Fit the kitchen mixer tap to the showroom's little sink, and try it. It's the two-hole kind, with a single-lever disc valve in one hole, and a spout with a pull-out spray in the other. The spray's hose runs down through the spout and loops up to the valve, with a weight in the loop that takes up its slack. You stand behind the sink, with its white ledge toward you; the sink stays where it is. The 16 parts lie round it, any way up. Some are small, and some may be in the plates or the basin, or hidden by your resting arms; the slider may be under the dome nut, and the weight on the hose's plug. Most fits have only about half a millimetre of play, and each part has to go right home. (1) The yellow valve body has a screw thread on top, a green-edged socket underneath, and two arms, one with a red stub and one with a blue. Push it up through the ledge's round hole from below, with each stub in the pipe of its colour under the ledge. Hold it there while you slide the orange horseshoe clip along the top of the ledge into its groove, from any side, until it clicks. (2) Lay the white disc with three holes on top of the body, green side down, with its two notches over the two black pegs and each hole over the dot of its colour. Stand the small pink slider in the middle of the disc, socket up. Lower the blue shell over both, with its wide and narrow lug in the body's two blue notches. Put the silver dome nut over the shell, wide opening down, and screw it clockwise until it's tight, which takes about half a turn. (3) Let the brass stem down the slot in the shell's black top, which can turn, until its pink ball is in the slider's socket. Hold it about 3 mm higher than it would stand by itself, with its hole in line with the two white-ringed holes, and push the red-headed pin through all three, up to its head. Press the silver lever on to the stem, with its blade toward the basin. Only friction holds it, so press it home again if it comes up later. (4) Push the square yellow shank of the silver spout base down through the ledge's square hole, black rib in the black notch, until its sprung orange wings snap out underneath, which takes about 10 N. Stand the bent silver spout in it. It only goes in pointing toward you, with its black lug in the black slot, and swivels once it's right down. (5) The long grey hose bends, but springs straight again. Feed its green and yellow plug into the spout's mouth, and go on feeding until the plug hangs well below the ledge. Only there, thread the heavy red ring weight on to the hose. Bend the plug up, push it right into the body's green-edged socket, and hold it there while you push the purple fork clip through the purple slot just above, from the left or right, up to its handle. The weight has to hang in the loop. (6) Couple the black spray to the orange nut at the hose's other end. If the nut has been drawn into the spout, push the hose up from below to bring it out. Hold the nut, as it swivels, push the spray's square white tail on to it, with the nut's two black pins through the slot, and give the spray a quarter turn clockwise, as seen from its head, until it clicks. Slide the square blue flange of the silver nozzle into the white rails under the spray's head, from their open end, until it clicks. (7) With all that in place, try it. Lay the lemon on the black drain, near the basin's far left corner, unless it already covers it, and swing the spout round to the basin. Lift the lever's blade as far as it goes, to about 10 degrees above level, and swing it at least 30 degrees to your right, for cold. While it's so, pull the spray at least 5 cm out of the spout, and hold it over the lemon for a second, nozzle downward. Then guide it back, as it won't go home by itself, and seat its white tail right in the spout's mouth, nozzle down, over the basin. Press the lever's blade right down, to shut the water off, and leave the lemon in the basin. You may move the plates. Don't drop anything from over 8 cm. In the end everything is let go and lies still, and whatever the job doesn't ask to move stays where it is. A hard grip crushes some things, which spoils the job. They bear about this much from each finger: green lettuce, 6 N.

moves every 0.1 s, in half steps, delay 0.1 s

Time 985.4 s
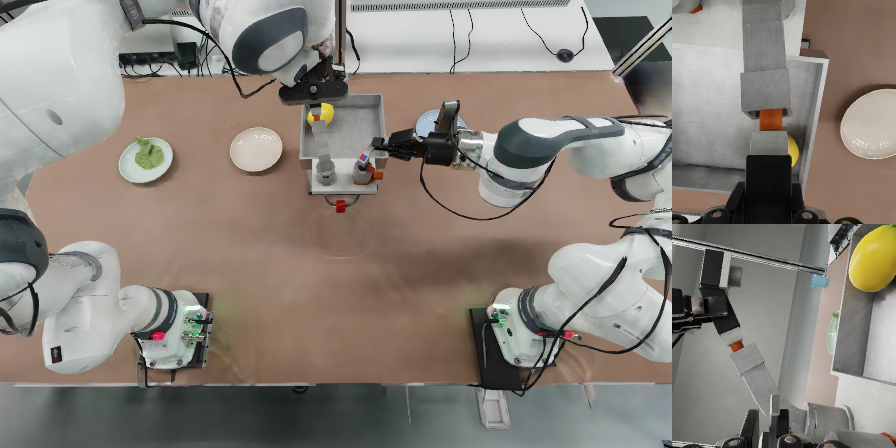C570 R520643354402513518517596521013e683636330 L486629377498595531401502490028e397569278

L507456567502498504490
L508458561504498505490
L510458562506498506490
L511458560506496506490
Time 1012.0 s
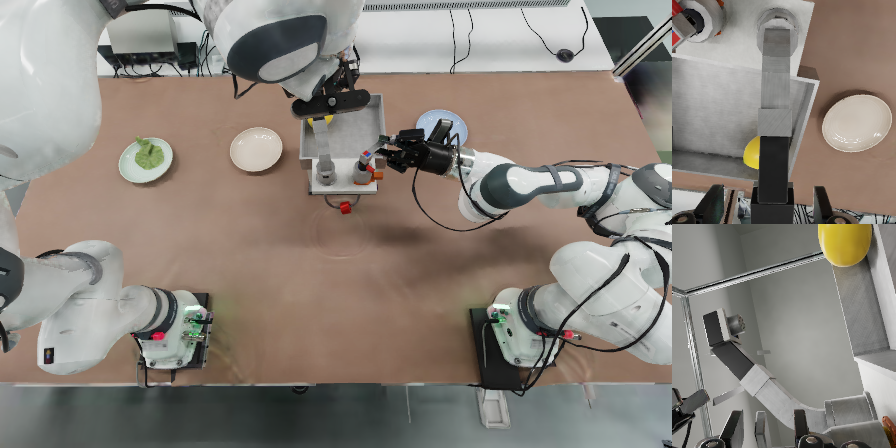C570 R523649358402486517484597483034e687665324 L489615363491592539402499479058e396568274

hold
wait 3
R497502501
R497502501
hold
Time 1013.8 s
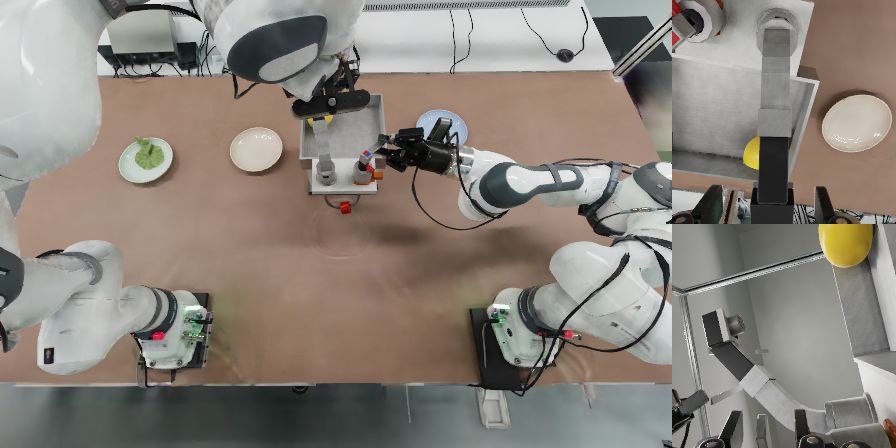C570 R523649359402487517484597484040e688664324 L489616363490592539402498480066e396568274

R571500517 L504450481500500500512
R589494519 L506436478
R597490514 L507430476
R591480503 L509440482
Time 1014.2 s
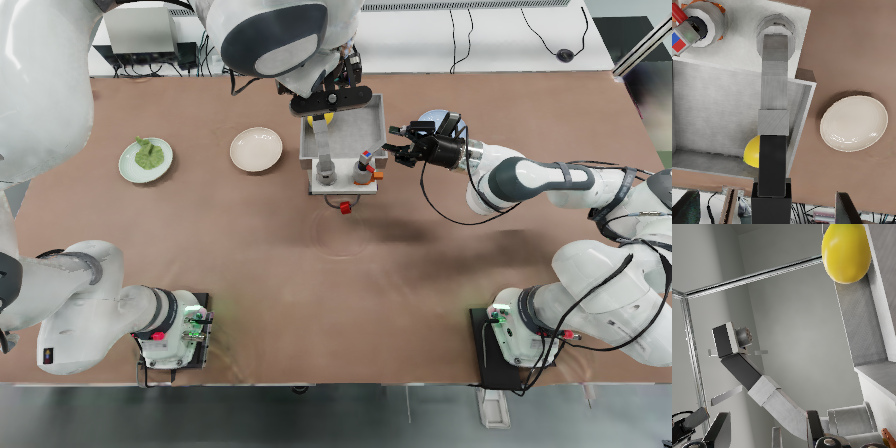C570 R529649363402487517485597483050e692664320 L489612360490592539402498479084e396568274

R578472495 L507452488
R560470489 L507468492
R545468487 L507476497
R536472487 L508482498
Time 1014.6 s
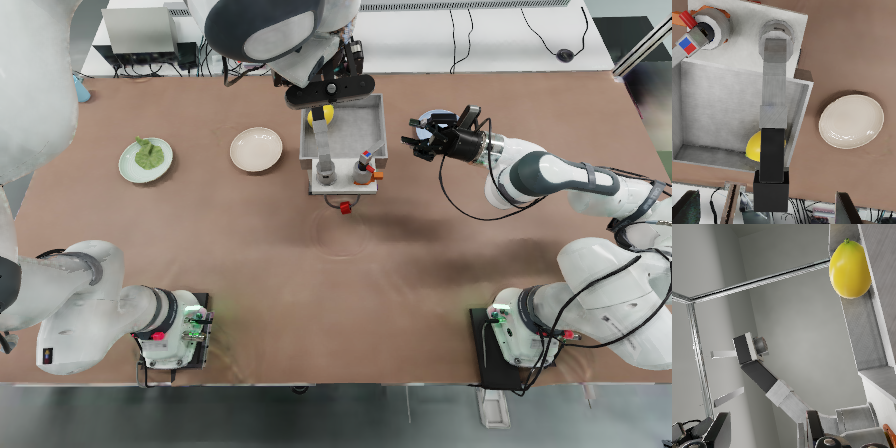C570 R542646366402487517484597483050e702664308 L489604357491592539402499479084e396568273

R531474488 L510484499
R529480487 L509486501
R526482488 L511490502
R526484488 L511492502
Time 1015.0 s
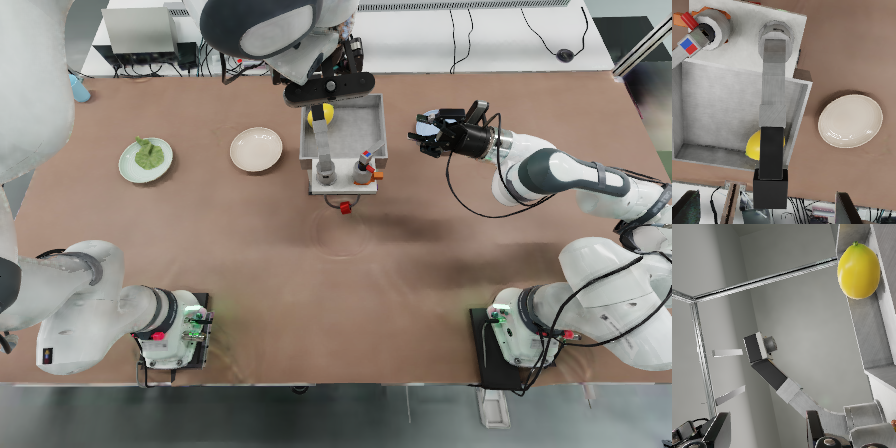C570 R545643367402487517484597483050e704663305 L489603357491592539402499479084e396568273

R526482488 L511494502
R526484488 L511494502
R526484488 L510494503
R522488487 L510494503
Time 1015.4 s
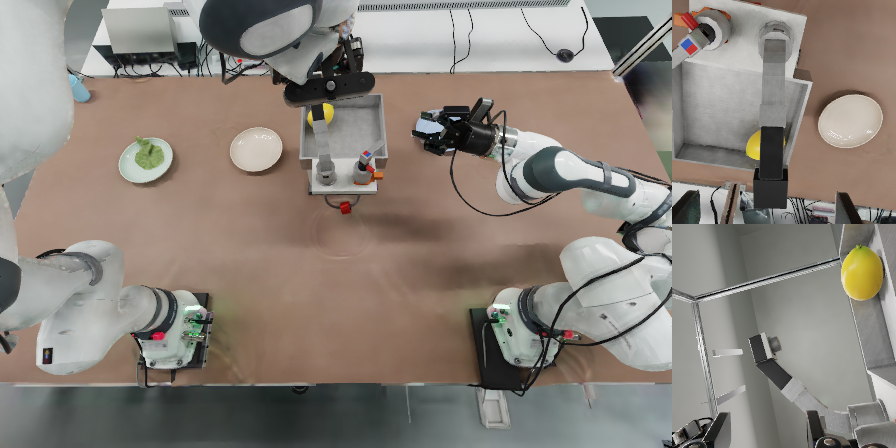C570 R547642367402487517485597483050e706662303 L489603357491592539402499479084e396568273

R518490485 L510494503
R514492485 L510494503
R512492484 L510494503
R509492485 L510494503
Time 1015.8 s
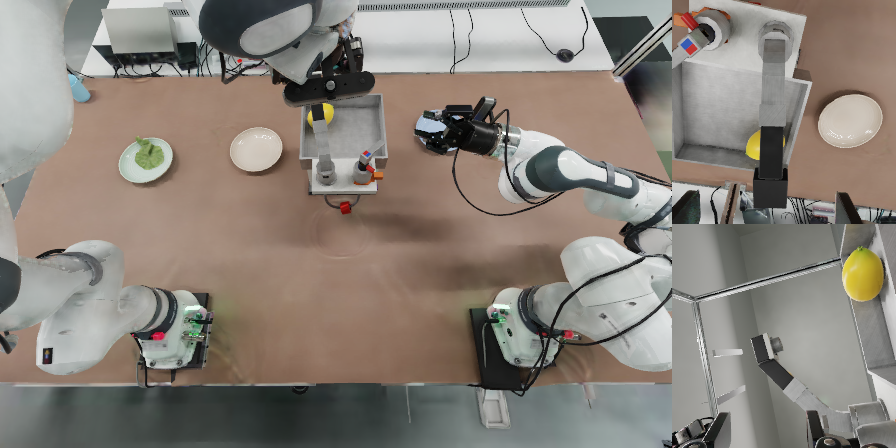C570 R548641368402487517485597483050e706662302 L489602357491592539402499480084e396568273

R511492486 L510496503
R511492486 L510500503
R511492486 L505502503
R511492486 L503502502
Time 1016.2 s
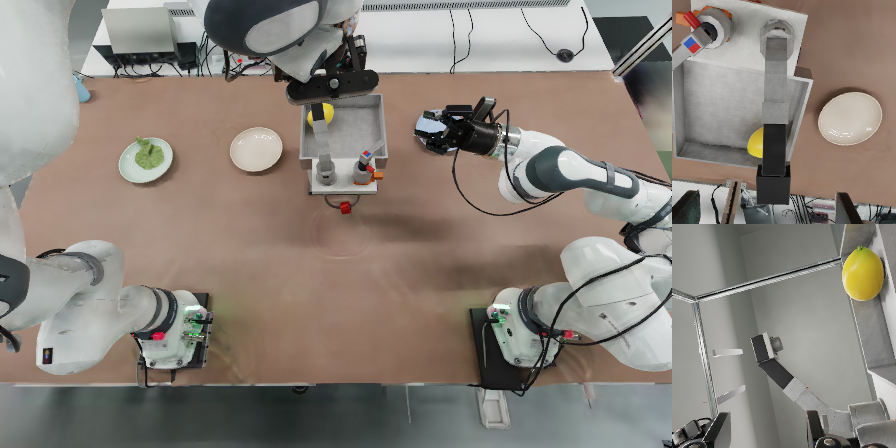C570 R548641367402487517485597483050e707662302 L490601357490591539402498480084e398569273

R511492486
R510494487
R508496491
R506500494
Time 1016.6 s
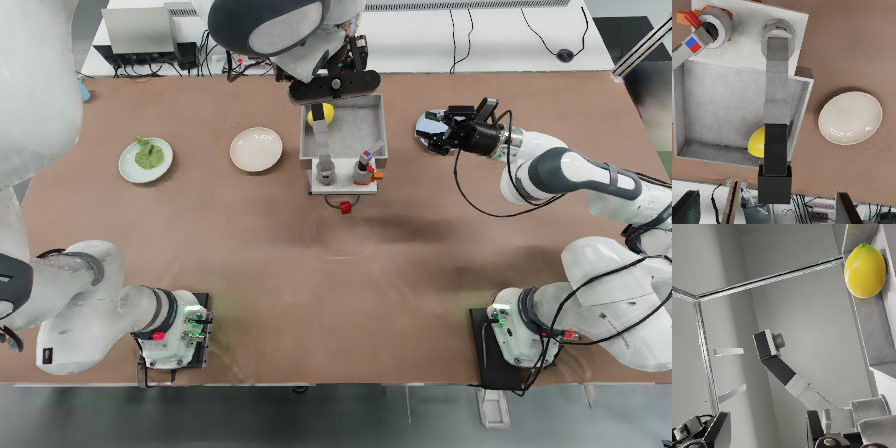C570 R549640366402487517484597484050e707662301 L491601357490591540402498480084e398569273

hold
hold
hold
hold
